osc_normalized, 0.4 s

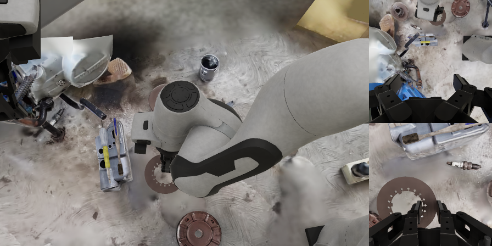R 287 103 91, -2 12 -99, 98 -21 -5, 25. L 299 304 521, 0 0 -100, -100 2 0, 85. Camera 0 104 1019, 37 -6 -93, -17 -99 0

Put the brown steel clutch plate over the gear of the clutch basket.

[0.261, -0.148, 0.007, -0.018, -0.001, -0.206, 1.00, 0.000, 0.000, 0.000, 0.000, 0.000, 0.000, -1.00]
